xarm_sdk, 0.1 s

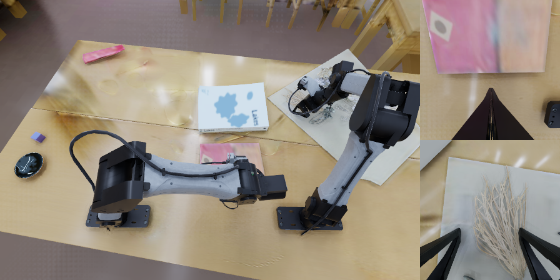R 456 -378 20, 35 29 -89, 69 -73 3, 97. L 81 -67 67, 25 0 -97, 1 -100 0, 0. Camera -79 3 730, 46 1 -89, 1 -100 -1
right.set_servo_cartesian([456.0, -377.9, 19.7, 177.8, -27.0, 44.4])
right.set_gripper_position(841)
left.set_servo_cartesian([81.2, -67.4, 67.5, 180.0, -14.7, 0.4])
left.set_gripper_position(0)

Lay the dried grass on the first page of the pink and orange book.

right.set_servo_cartesian([470.1, -390.3, 14.5, 177.0, -27.0, 44.4])
right.set_gripper_position(847)
